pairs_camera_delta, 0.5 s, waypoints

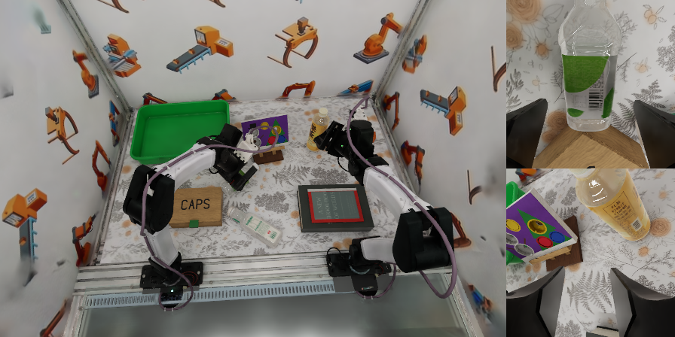R 245 -96 961, -25 -50 83, 88 24 42, 49. L -74 37 1017, 30 28 91, 67 62 -41, 95. Camera 950, -2 -52 -85

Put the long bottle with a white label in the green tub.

R: grip=+1 | L: position x=+8 y=+10 z=+35 rotation rx=+1.0 ry=+0.7 rz=-0.4 grip=+1
